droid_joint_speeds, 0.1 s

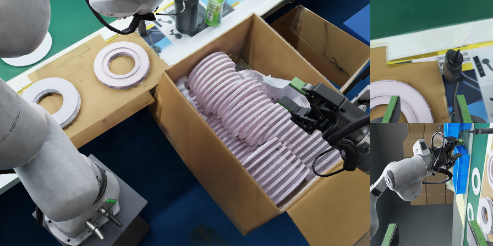R joints 1 -1 8 -145 102 98 -53, 436 18 318, 9 100 0, 0 0 -100, 72. L joints -11 -2 35 -142 72 152 -103, 485 563 187, 23 57 -78, 92 -39 -1, 59. Camera 35 -7 863, 33 26 -91, 62 -78 0

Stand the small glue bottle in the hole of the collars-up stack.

[0.00, 0.00, 0.00, 0.00, 0.00, 0.00, 0.00, 0.20, -0.09, 0.20, -0.06, 0.19, -0.12, -0.13, -0.18, 0.34]
